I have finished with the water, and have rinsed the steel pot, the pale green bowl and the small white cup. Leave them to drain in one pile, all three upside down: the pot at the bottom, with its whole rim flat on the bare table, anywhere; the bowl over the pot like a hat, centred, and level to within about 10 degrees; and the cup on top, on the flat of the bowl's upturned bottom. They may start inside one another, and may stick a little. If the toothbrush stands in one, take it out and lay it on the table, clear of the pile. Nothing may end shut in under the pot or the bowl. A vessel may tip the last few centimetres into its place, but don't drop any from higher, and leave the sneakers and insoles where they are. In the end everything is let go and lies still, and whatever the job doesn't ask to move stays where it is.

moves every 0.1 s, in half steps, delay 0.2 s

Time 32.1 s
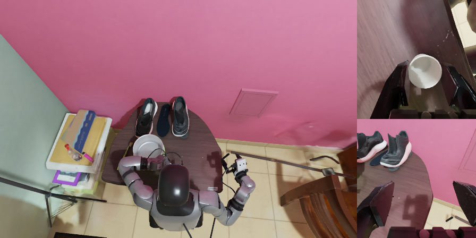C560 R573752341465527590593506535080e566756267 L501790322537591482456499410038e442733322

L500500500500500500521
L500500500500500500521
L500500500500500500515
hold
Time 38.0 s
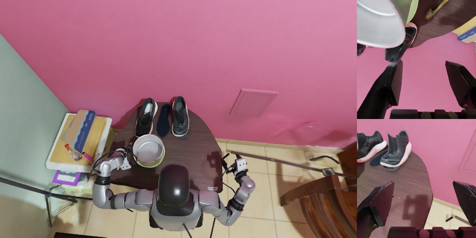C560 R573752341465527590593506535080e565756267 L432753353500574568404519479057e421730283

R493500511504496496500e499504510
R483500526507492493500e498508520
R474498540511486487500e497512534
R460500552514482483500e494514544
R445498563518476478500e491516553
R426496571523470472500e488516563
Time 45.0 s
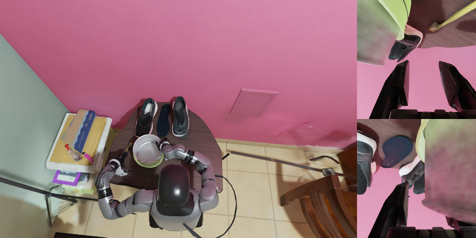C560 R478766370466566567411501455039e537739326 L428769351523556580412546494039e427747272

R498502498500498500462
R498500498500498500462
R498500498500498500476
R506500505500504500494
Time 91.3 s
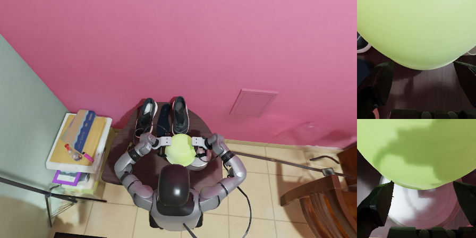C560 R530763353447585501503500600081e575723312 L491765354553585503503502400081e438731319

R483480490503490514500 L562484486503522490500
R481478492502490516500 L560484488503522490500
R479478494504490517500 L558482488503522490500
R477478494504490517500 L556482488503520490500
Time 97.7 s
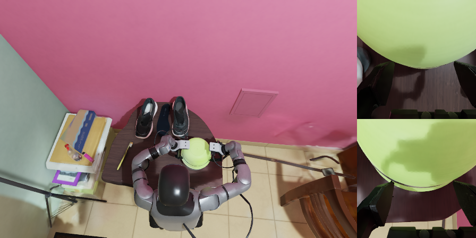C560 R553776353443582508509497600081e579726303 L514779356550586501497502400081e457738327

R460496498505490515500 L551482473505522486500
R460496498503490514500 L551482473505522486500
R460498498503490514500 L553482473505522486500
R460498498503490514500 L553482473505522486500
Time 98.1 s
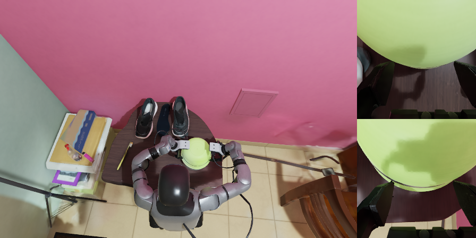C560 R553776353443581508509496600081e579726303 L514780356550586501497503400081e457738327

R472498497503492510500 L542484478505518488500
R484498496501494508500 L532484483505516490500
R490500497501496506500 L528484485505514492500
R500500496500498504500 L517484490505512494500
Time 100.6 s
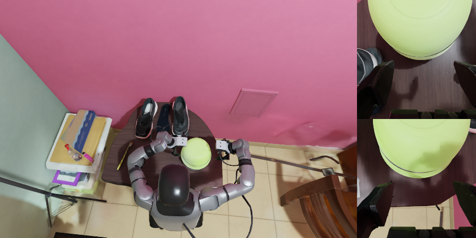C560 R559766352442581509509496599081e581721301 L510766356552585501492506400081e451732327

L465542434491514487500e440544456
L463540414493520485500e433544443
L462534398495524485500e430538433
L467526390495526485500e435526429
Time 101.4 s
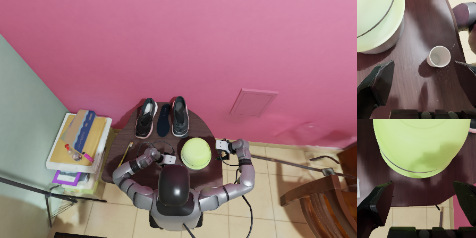C560 R559766351442581509509496599081e581721301 L497777327561578482473499404081e433741310

L500502484
L499504490
L497506492
L497508492
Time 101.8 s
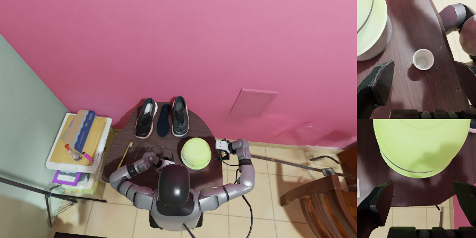C560 R559766351442581509509496599081e581721301 L498776324562576481470501405081e431741307

L497508492
L499506494
L499504494
L498502496
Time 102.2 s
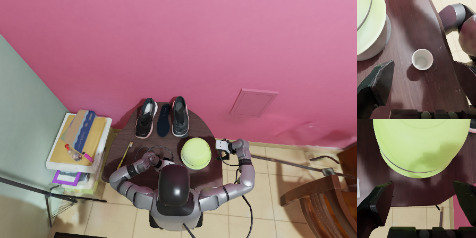C560 R559766351442581509509496599081e581721301 L497777323562576481470500405081e431741306

hold
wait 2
L510526501e508514501
L529572495e522540500
L535590493e528548499
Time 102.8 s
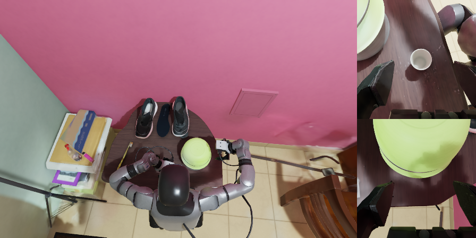C560 R559766351442581509509496599081e581721301 L498777322562576480470499405081e431742306

L519562496e518530498
L504526500
L500506504
hold
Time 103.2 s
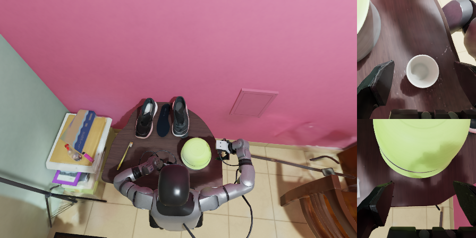C560 R559766351442581509509496599081e581721301 L502788321562576479470498405081e434748306

hold
hold
L502500500500502500460
L500500500500500500460
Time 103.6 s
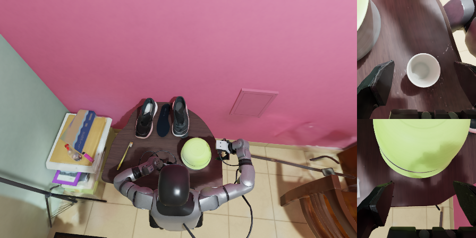C560 R559766351442581509509496599081e581721301 L502789321561576479470498405081e434748306

L500500500500500500460
L500500502502500500478
L500500500500500500487
L500500500500500500487
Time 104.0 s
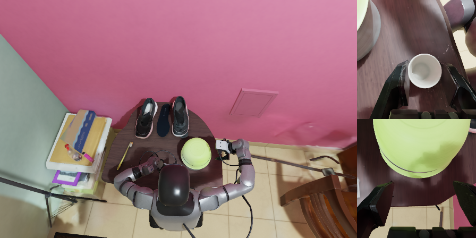C560 R559766351442581509509496599081e581721301 L502789321561576479470498405039e435748306

L500500500500500500487
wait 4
R483486492507498515488 L502476504498500498490
R467474487513494527488 L503454506496498496490
R459464486519492534493 L505444511486494484490
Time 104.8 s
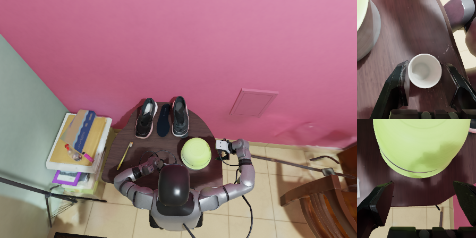C560 R559766351442581509509496599078e581721301 L502789321561576480470499405038e435748306

R457462490521492534500 L509450511474490475490
R463464490519494532500 L510454517469486467490
R465464490519494530500 L510456519467486465490
R465464490519494530500 L512454519468486463490
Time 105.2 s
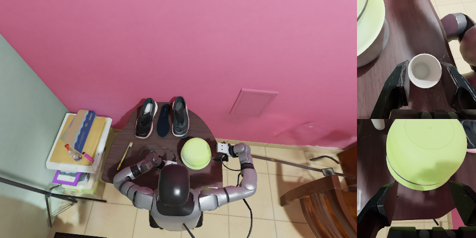C560 R554762348427567513508489599069e583721296 L503780323570567475474491404038e434747306

R467466491519494528500 L512454521470486463490
R467466491517494528500 L512454523470486461490
R469468491517494526500 L510456523470486461490
R469468489517494526500 L510456523470486461490
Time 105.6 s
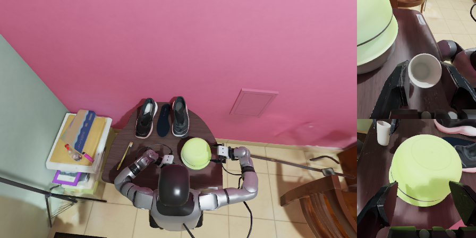C560 R549758346418555516507482598069e584721293 L505774326583548471479479405038e435750305

R469470489517492526500 L510456523472488461490
R467470489515492526500 L510456523472488459490
R467470491515492526500 L508456523472488459490
R467472489514494524500 L506456523472488459490
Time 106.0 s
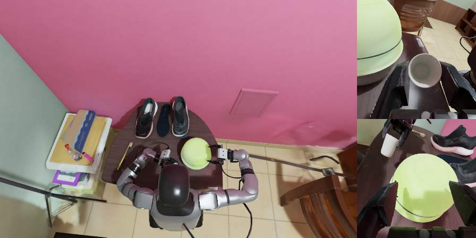C560 R545753344411541518507474596069e584722292 L507768330593524472480467408038e438753304

R467472491514494524500 L506456521472490457490
R467474491514492522500 L506456519472490457490
R469474491514492524500 L504456519474490457490
R469476489514492522500 L502456518474492457490
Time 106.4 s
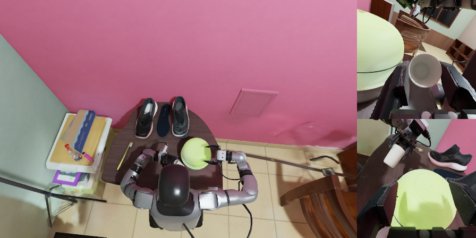C560 R540749342406528517507467594069e584724291 L509761333597498476478457413038e441757304

R469476489512492521500 L502456516474492455490
R469476489512492519500 L502458516474492457490
R469476489512492519500 L500458516474492457490
R469476489512492519500 L500460516474494457490
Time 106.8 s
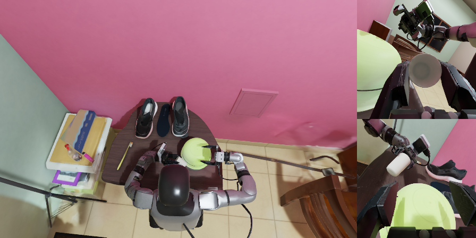C560 R534745341402515514507460591069e583728291 L510754337594468486470449419038e446761302

R469480489510492519500 L501460514472496455490
R471480489510490517500 L501462512472496455490
R471480489512490517500 L501462512472496457490
R471478487512490517500 L501464512474496457490e525512490
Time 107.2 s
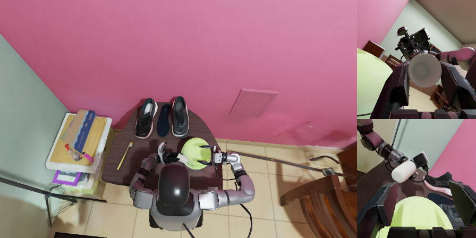C560 R530742340401505512508456589069e583731292 L510748340585447495462446425038e451764301

R471480485510490517500 L501464512474498457490
R471478487510490517500 L503466510472498457490
R471480487512490517500 L503466510472500457490
R479486490509494513500 L501476506483500472490
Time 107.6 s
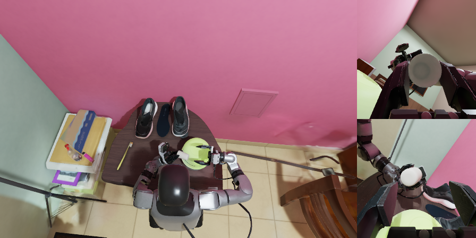C560 R526739338400495507509451587069e582734293 L510742342570429507451446431038e455766299

R489494491503496506500 L500486500493502485490
R493496493 L502496496496502496490
R495498493 L502496496
R494498495 L502496496
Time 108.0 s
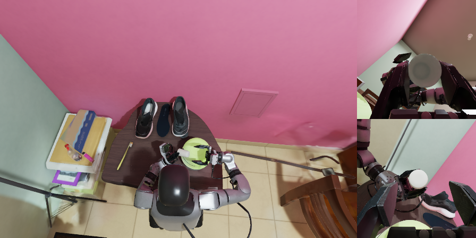C560 R524737338401489504510447585069e580736294 L510739344559420515445447436038e459768297

R496500496 L503494494
R496500496 L505496494
L505498494
hold
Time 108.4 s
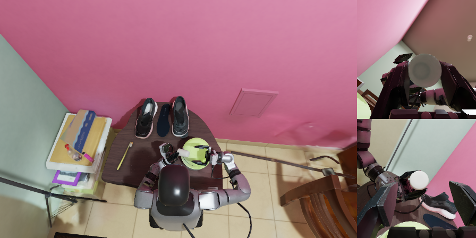C560 R523737337401488504509447584069e580736294 L509739344558420516444447436038e459768297

hold
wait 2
R482504500
R468506501
R462508500
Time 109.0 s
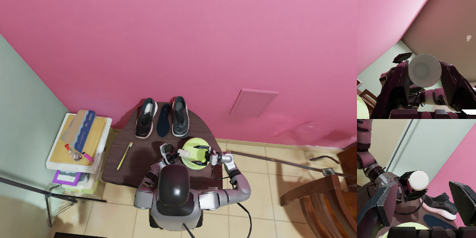C560 R523737337401488504509448585069e580736294 L510739344558420515444447437038e459768297

R476506500
R480504500
R482502502
R478500504
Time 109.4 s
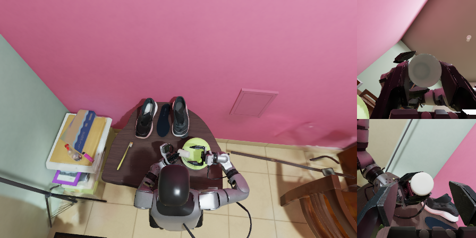C560 R517738337401488504509448585069e579738295 L510739344558420515444447437038e459768297

R479500504
R482500502
R482502502
R484500502
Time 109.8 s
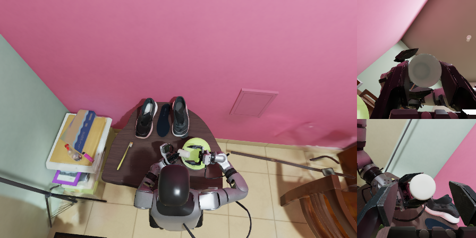C560 R514739338401489504509448585069e579739296 L510739344558420515444447437038e459768297

R490500501
R494498499
R496498500
hold
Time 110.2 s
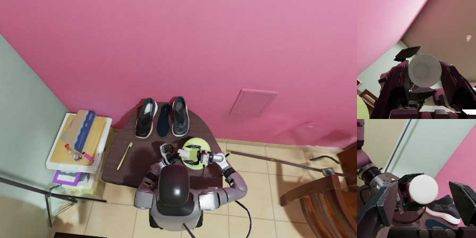C560 R512739338401489504509448585069e578740297 L510739344558420515444447437038e459768297

hold
hold
hold
R500498500500500500460
R500498500500500500460
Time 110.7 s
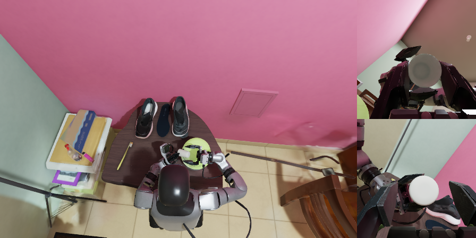C560 R512739338401489504509448585069e578740297 L510739344558420515444447437038e459768297

R500500500500500500468
R500500500502500500487
R500498500502500500488
R500500500500500500488
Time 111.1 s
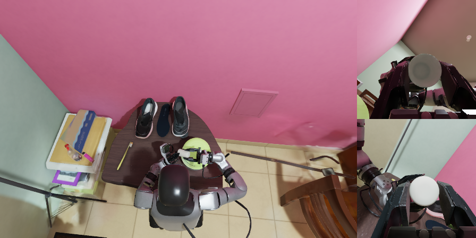C560 R512739338401489503509448585036e578740297 L510739344558420515444447437038e459768297

R500500500500500500488
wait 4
L500500500502500500522
L500500500502500500522
L500500500500500500516
hold
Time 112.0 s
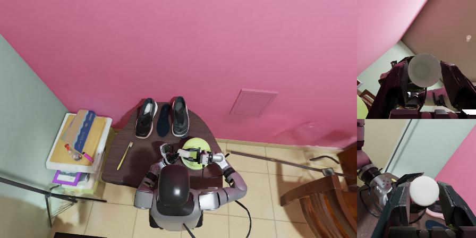C560 R512739338401489503509448585036e578740297 L510739343558420515443447436050e459768297

hold
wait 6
R534466497
R567432495
R564440503493504491490
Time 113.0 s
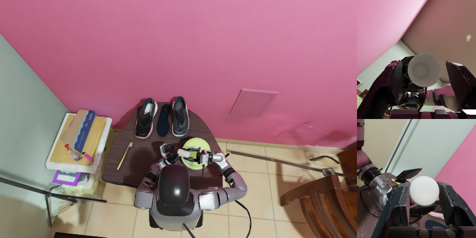C560 R513739338401489503508448585036e578738297 L510739343558420515444447436059e459768297

R539468510486508484490
R520504518474512475490
R516518522471514471490
R513522525471516469490
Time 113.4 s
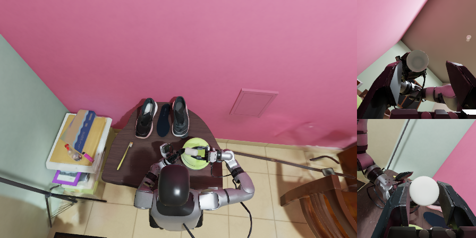C560 R522732339400501507506453588036e583727294 L510739343558420515444447436059e459768297

R515526526471516467490
R517526528469516465490
R519528528469518465490
R521528528469520465490
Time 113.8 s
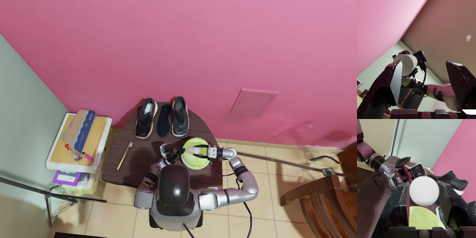C560 R524735342403519513505465593036e584720293 L510739343558420515444447436059e459768297

R521528526469520465490
R521526528469520465490
R523528527469522465490
R523532527470524463490
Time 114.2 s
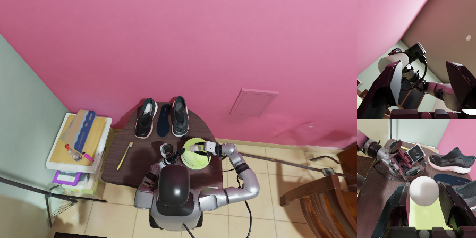C560 R527739347411543517509481598035e583715295 L510739343558420515444447437059e459768297

R524534525470524463490
R522536524470524463490
R524540523470526463490
R522542518477522473490
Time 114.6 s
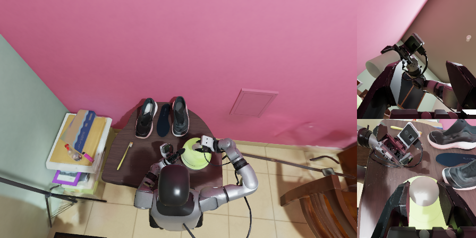C560 R528742350423561518516491598035e581713299 L510739343558420515444447437059e459768297

R522540516486516482490
R517530514493510489490
R511522513497508492490
R511516513499508494490
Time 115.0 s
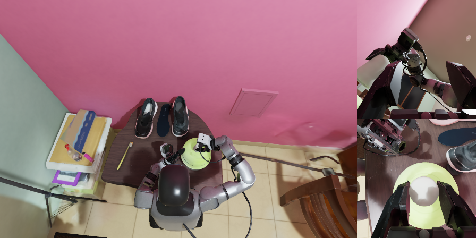C560 R530748352433573515524502597035e579714304 L510739343558420515444447437059e459768297

R509514513501506494490
R509514513498506496490
R509516511498506496490
R509508511500506496490
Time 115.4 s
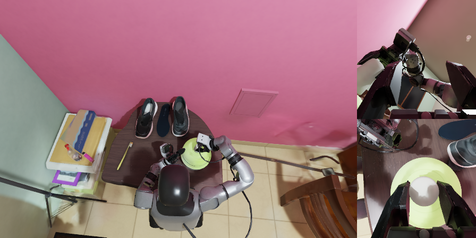C560 R530751353436575515526503597035e579715305 L510739343558420515444447437059e459768297

R507502509
R507500509
R507500509
R505500509
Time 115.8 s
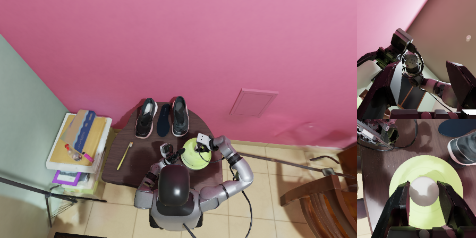C560 R530753353437576515527504596035e579715306 L510739343558420515444447437059e459768297

R505500507
R505500507
R505500507
R506500505
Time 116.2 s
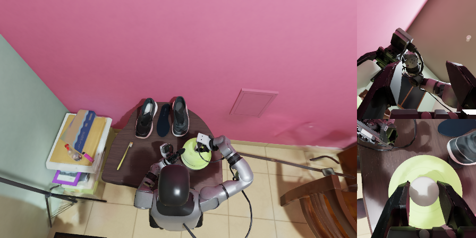C560 R531753353437576515527503596035e578715306 L510739343558420515444447437059e459768297

hold
hold
hold
R500500500500500500530
R500500500500500500530
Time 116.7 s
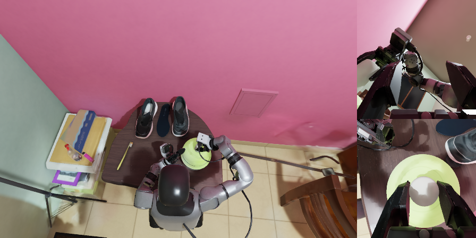C560 R531753354438577516528503596035e578715306 L510739343558420515444447437059e459768297

R498498498500498502521
hold
hold
hold
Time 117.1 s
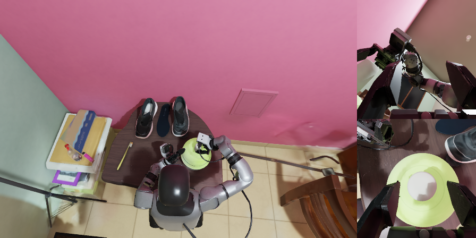C560 R531753354438577516529503596063e578715306 L510739343558420515444447437059e459768297

hold
R506474499 L488486497
R512450497 L477470494
R517434496 L467458491
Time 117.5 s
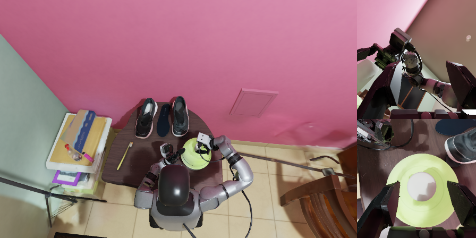C560 R532753354438577517528502596063e579715306 L510738343558420515443447437059e459768296

R517434494 L465456492
R517434492 L465456492
R519436494 L465456492
R515460495 L475470493
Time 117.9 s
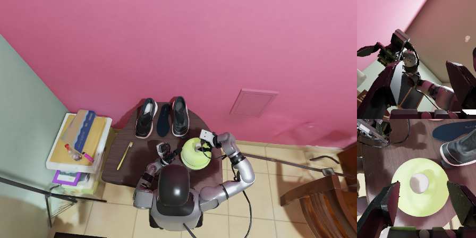C560 R534741354438576517528501596063e579711305 L505732342558420515443447437059e455768295

R508486499 L486484497
R504502498 L494498501
L496502502
L496502502
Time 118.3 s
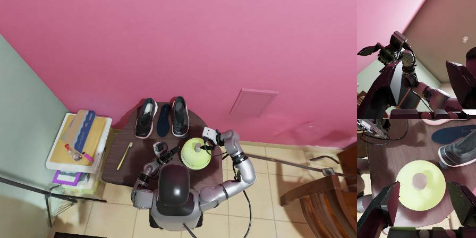C560 R536734353437576517528502596063e578708305 L502727341557419515443448437059e452767294

L496502502
hold
hold
hold
hold
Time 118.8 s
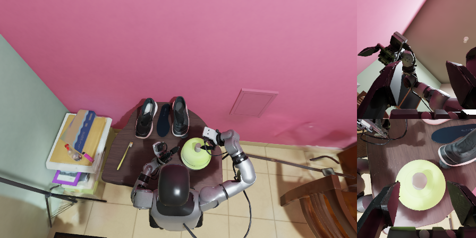C560 R536734353438576517528502596063e578708305 L501727341557419515443448437059e452767293

hold
hold
hold
hold
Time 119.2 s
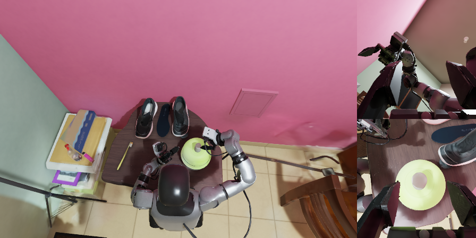C560 R536734353438576517528502596063e578708305 L501727341557419515443448437059e452767293

hold
hold
hold
hold
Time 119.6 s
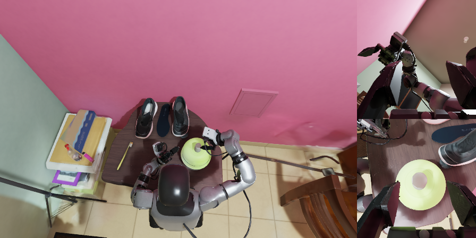C560 R536734353438576517528502596063e578708305 L501727341557419515443448437059e452767293

hold
hold
hold
hold
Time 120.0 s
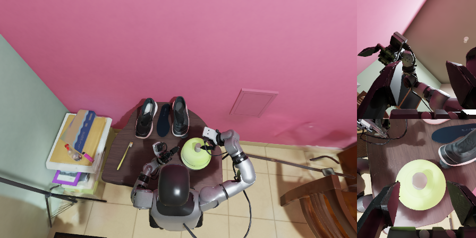C560 R536734353438576517528502596063e578708305 L501727341557419515443448437059e452767293

done
